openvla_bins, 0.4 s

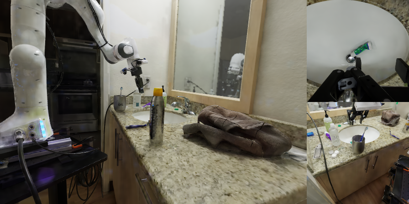R -82 -69 1023, 22 96 19, -26 -14 96, 59. Camera 219, 4 -99 -14

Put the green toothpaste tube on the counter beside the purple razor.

151 146 129 129 135 126 172
